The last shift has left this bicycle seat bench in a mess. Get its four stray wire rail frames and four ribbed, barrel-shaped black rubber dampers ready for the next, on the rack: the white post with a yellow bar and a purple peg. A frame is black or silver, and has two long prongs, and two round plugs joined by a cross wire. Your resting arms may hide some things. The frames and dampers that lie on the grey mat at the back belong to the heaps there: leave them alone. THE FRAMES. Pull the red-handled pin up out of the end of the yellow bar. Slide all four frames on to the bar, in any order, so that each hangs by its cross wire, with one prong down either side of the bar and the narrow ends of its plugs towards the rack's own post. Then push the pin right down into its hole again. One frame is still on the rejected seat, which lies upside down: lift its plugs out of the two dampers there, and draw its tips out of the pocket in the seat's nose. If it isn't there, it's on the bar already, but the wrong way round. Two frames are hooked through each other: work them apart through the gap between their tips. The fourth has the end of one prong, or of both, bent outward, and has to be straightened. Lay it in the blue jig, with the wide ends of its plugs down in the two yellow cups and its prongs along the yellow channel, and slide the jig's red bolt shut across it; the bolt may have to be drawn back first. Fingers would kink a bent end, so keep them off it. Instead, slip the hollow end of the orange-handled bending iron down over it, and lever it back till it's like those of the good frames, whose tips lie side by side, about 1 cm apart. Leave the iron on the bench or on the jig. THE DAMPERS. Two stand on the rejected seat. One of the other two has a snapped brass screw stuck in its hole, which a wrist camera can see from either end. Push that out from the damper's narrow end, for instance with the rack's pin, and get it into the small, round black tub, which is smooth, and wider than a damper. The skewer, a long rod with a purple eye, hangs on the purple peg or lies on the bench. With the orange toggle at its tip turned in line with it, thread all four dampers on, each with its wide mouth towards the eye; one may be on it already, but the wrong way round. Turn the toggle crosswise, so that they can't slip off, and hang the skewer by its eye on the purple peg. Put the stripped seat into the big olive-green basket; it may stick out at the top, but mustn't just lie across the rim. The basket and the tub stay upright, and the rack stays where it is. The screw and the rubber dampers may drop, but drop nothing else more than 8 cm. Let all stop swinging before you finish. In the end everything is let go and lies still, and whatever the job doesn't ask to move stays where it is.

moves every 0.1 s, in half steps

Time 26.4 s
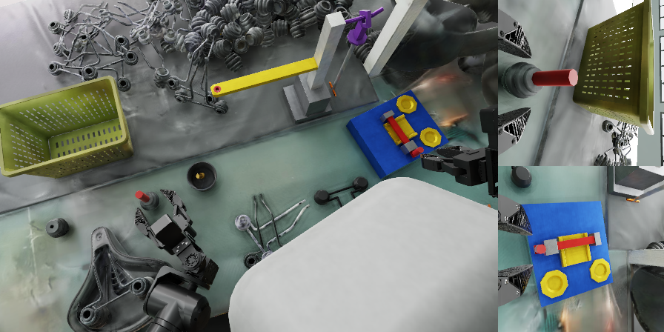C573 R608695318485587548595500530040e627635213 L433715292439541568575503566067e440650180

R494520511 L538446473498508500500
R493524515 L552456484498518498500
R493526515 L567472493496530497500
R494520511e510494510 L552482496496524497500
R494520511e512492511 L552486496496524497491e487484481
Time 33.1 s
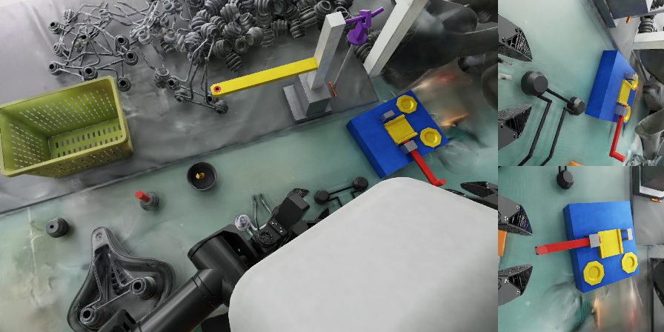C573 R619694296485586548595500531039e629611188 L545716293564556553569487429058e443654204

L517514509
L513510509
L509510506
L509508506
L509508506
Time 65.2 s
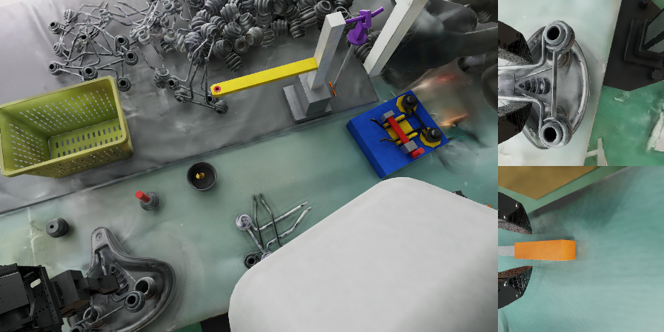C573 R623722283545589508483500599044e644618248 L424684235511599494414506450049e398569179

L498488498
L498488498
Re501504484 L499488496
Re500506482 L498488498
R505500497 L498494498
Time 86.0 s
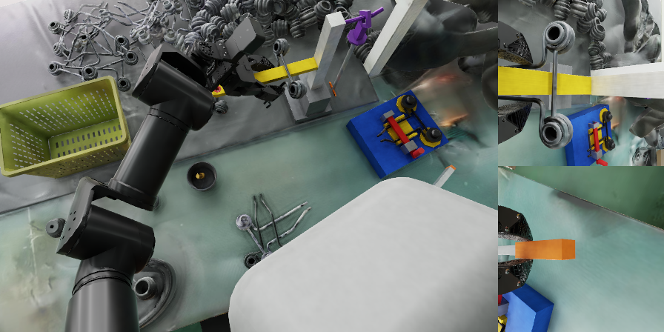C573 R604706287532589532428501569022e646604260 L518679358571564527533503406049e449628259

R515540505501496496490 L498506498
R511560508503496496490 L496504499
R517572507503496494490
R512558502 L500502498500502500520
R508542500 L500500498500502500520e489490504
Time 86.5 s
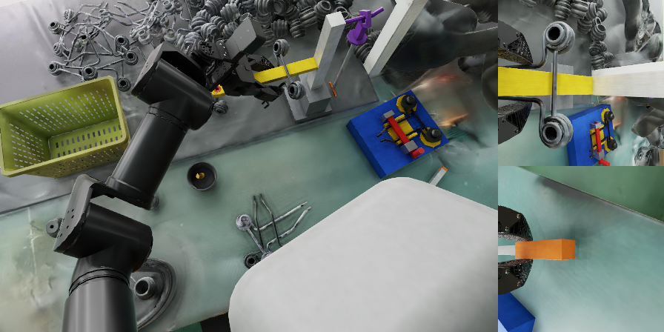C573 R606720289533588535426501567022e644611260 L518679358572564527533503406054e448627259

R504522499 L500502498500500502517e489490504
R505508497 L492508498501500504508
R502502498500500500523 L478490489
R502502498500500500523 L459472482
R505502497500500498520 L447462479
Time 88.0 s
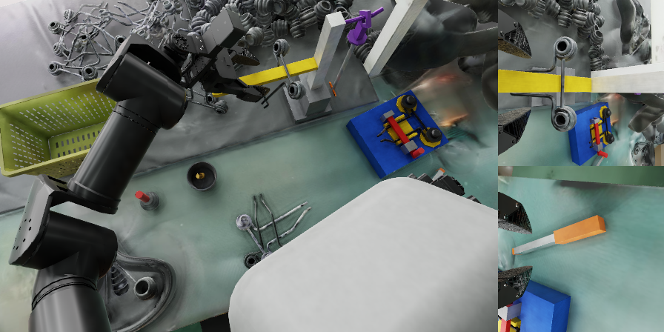C573 R605704297536590524443502582044e645604264 L508670355571565527532504405067e436623256

R498462573500522508500 L496508497
R496464571500522510500 L496508497
R499466567498520510500e502480509 L498508498
R502468564500518510500 L498508498
R504478544501514506500 L496508497
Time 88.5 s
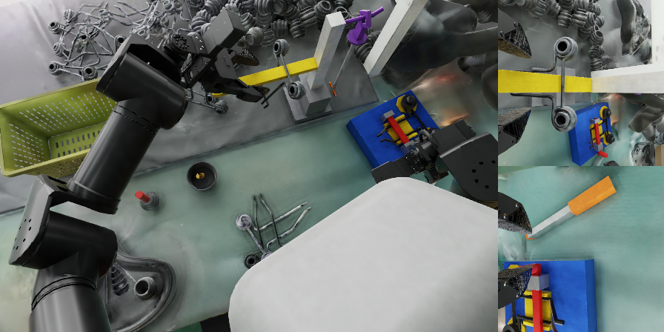C573 R604697312532594515458500591044e645599267 L508670355571565527532504405067e436623256

R504482533499510506500 L498506498
R502488529496510507500 L499506496
R506484532499510504500 L496508497
R505486525499508504500 L498508498
R502492519499506504500 L496508497
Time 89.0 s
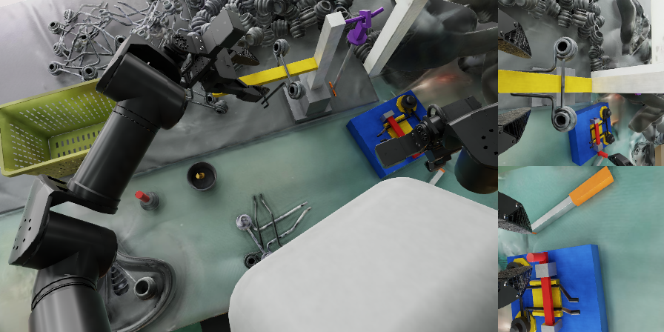C573 R604694318527596510465500594044e645597268 L508670355571565527532504405067e436623256

R505492517502504502500 L499506496e491492502
R504494513499504504500 L499506496e491490502
R504492513500506502500 L494508497
R505492517500506502500 L496508497
R501494515 L498506498
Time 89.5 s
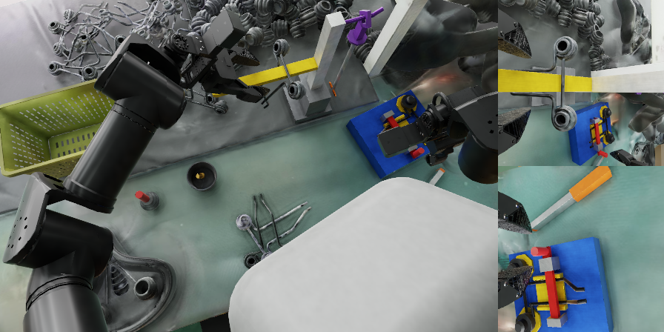C573 R604693320525596508468500595044e645596269 L508670355571565527532504405067e435622256

R504496511 L498506498
R504498503 L496506497
L496508497
L498508498
L498508498
L498506498
L498506498
L498506498
L498506498
L498506498
L498506498
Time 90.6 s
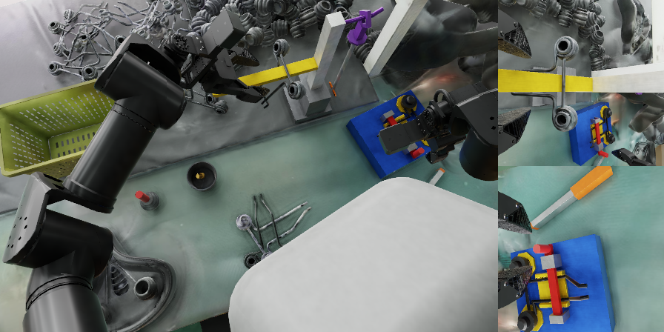C573 R604692321525597508469500595044e645596269 L508670355571565527532504405067e435622256

L498504498
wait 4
R504514501
R508530502
R507538497
R507540495
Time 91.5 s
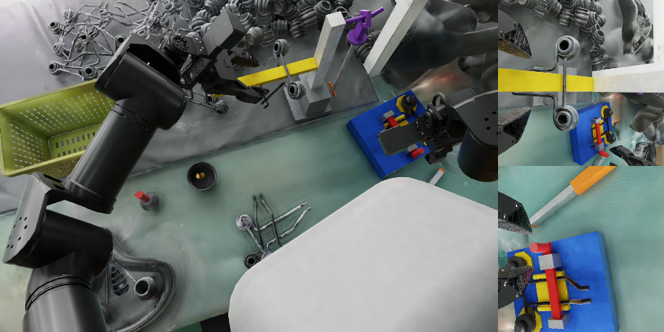C573 R606697322525596509469499595044e644597269 L508671355571565527532504405067e435622256

R507540497
R507540495
R503524494
R499510494
R496504497500500502460
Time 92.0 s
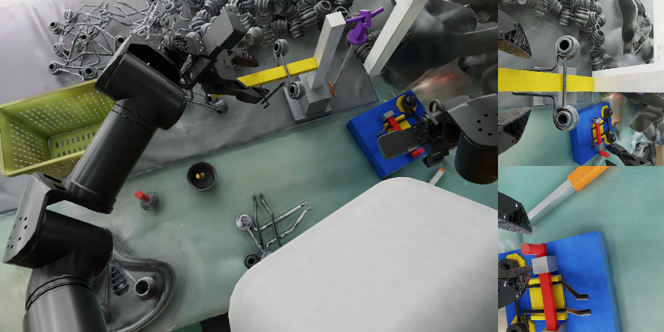C573 R608703322525596509469499595039e644600269 L508671355571565527532504405067e435622256

R496504497500500502460
R498500498500500500467
R498500500500500500486
R498500500500500500485
R498500500500500500485
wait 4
R508500479
R520500459
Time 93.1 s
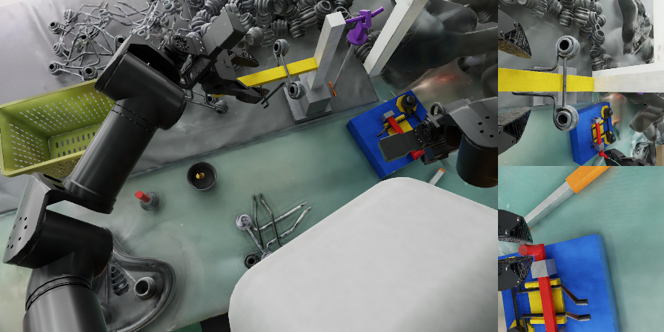C573 R609703320524597509470499595016e645598268 L508671355571565527532504405067e435622256

R526500448
R527500446
R527500446
R527500446
R527500446
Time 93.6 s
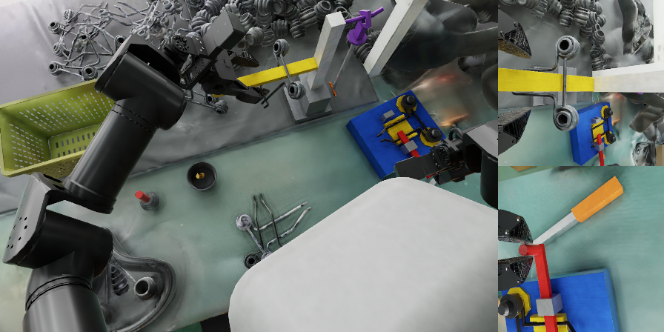C573 R614703308524597509470499595016e648588265 L508671355571565527532504405067e435622256

R527500444
R517500465
R505500485
R501500496498500500540
R501500496498500500540
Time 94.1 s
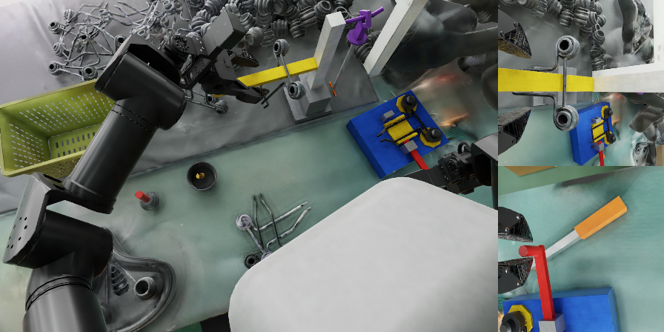C573 R618703301525597508470500595030e649583263 L508671355571565527532504405067e435622256

R498500500500498500537
R498500502500498500518
R498502498500500502506
hold
hold
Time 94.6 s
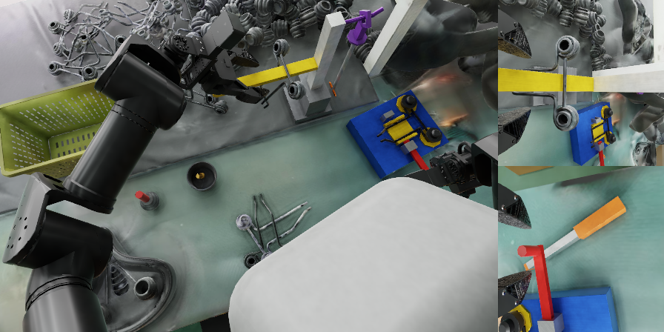C573 R618704301524597508470500595057e649582263 L508671355571565527532504405067e435622256

hold
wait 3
R492456500500504502500
R484412501501508506500
R485414524505518515500
R495436534506526522500
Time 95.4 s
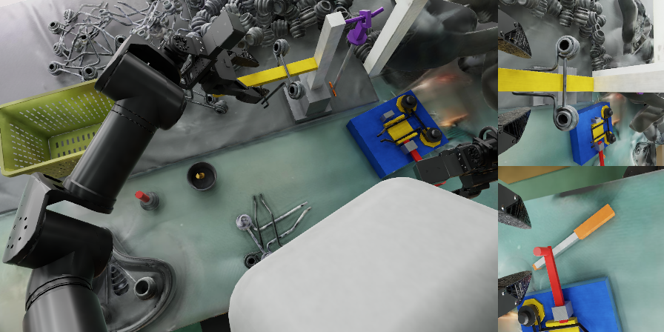C573 R615691301517598505480499598057e649570259 L508671355571565527532504405067e435622256

R508446540508530522500e499436463
R513452539506532522500e497450463
R514460542507532518500
R512468541507532518500
R509478536505534517500
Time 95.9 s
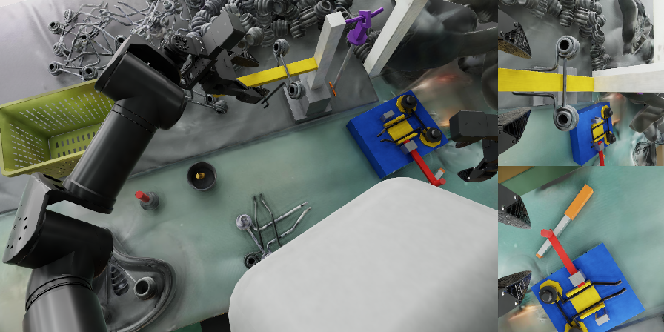C573 R617681310499600507510493599057e649561251 L508671355571565527532504405067e435622256

R513484539505536515500
R509492536505534515500
R507498536505534515500
R505506536504536513500
R507510536504536511500
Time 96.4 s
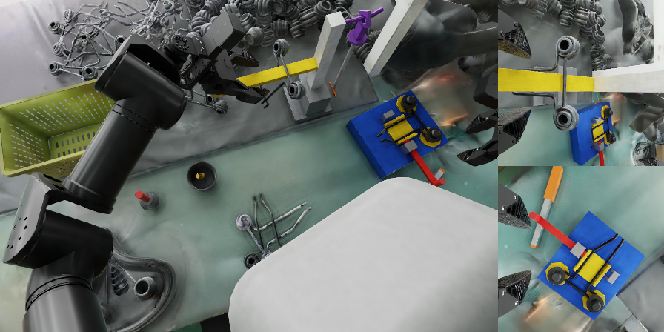C573 R619680319489599513543493590057e650565249 L508671355571565527532504405067e435622256

R505514536504534511500
R508520534502536509500
R506530532502538509500
R504534531502536509500
R507540526500534508500
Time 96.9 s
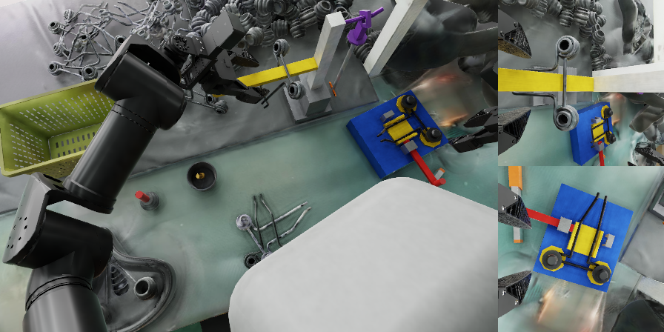C573 R621686327487597520571495570057e651571253 L508671355571565527532504405067e435622256

R504538521499528506500
R503534515499522504500
R500528512501518504500
R500524508500514502500
R501518506500510502500
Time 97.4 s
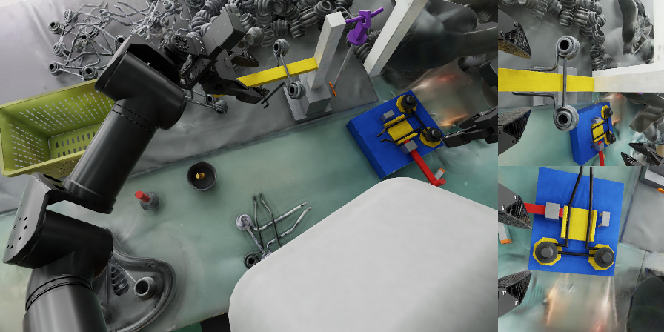C573 R622694331487597523583498556057e650576257 L508671355571565527532504405067e435622256

R498514508500508502500
R501514504500508502500
R497512504500506502500
R500512502500506500500
R497514504500506502500
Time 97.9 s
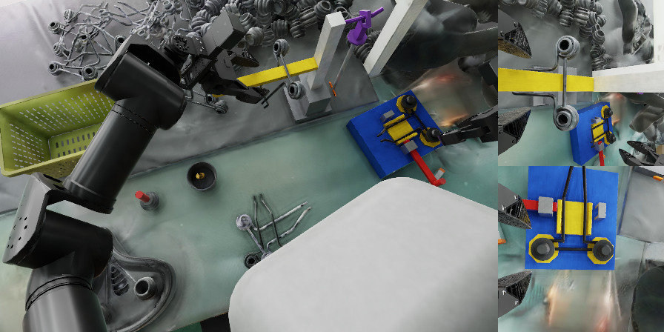C573 R623696333488596524587498550057e650578258 L508671355571565527532504405067e435622256

R498512502498506502500
R498508500
R496504499
hold
hold
R495522505
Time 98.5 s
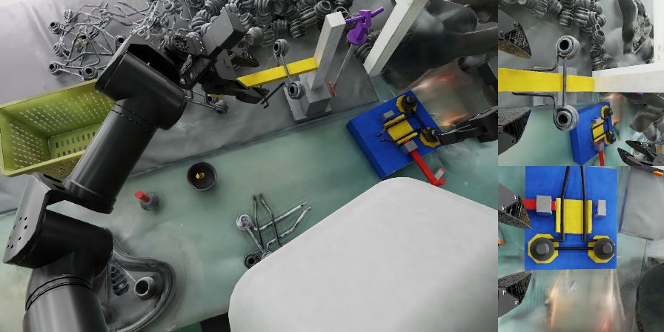C573 R623698333488596524588499548057e650579260 L508671355571565527532504405067e435622256

R492540511
R491544504
R495534503
R497528504
R498524502
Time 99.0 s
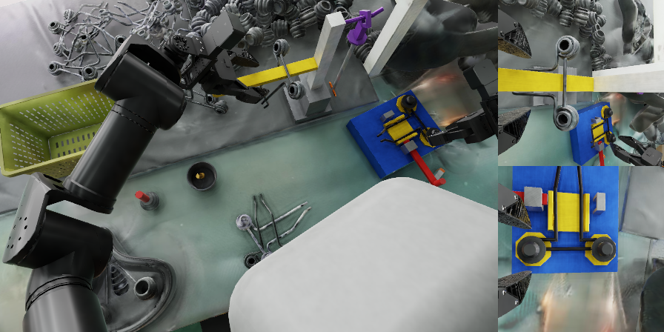C573 R621706335488596524588499548057e648584264 L508671355571565527532504405067e435622256

R498520502
R498516502
R498514502
R498514500
R498514500
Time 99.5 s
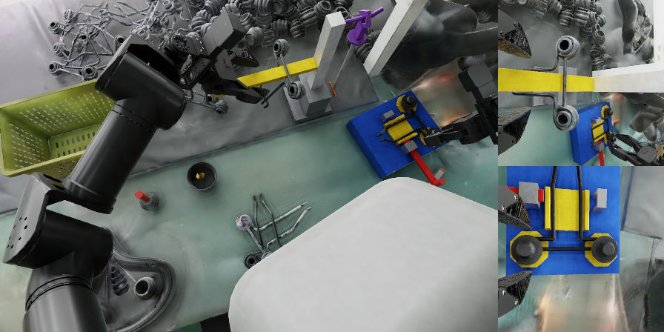C573 R621709336488596524588499548057e648587265 L508671355571565527532504405067e435622256

R498514500
R498510500
R500506498
hold
hold
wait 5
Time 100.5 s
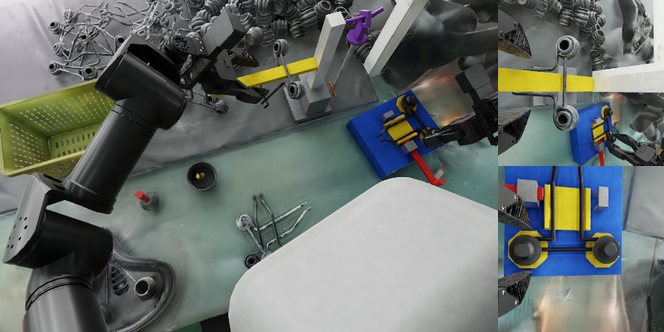C573 R621711336488596523588499548058e647587266 L508671355571565527532504405067e435622256

R498500500500500500460
R500500500500500500460
R500500500500500500460
R498500500500500500460
R498500500500500500460
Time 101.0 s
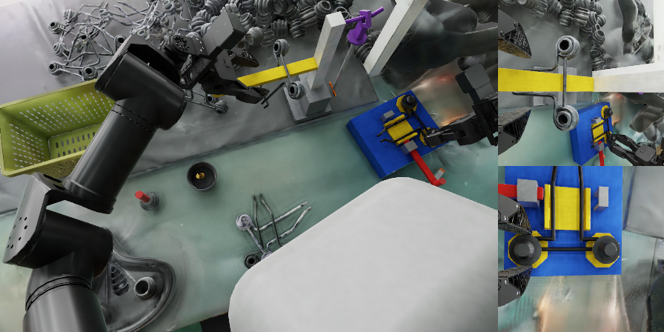C573 R621711336488596523588499548041e647587266 L508671355571565527532504405067e434622256

R498500500500500500460
R500492500 L482480488502502498500
R500484502 L462460476
R500478502 L450448474504504499500
R499482504 L474466485
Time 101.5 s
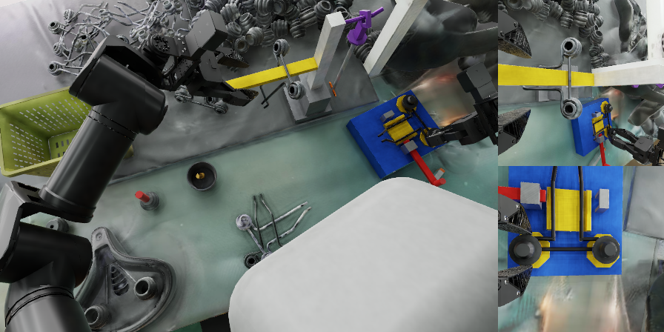C573 R621709335488597523588499548041e648586265 L501665350572564527530506405067e428621251

R499472506 L497474473515510495500
R499458506 L514470450524522490500
R492438509507498504490 L511474435526524491491
R482428507511494504490 L515476434526524491491
R467438500519486508490 L517476434526522491492
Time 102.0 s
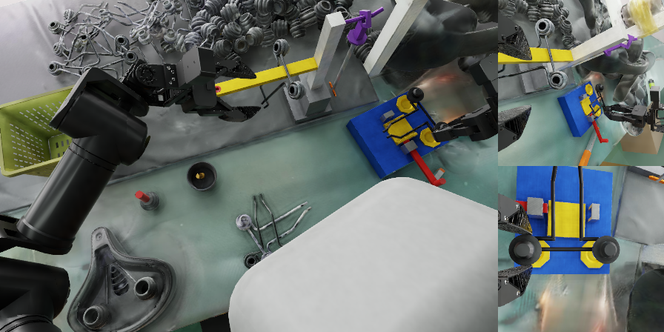C573 R618697336485595528586498551041e650580260 L505657337581553525513525404060e420624240

R454450497526480511490 L515476436524522490500e484524448
R471474484515486507490 L508482457515514495500e492518466
R473480480513488507490 L510482457515512495500
R463468491521482508490 L515472444522518492500
R470476486515486507490 L511484453515514495500
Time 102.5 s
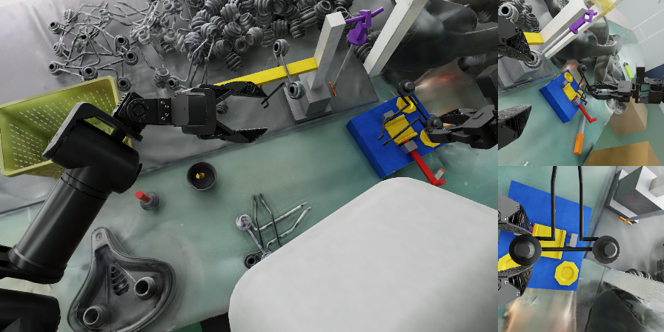C573 R609689334473587541577494563041e651572251 L508652323588544520500541409058e416628231

R471478484515488507490 L511484455517514495500
R460470486521482508490 L515474444522520492500
R468476486517486505490 L511482455516514493500
R466478485517486507490 L511484455517514495500
R454470485522482511490 L515476442524520492500
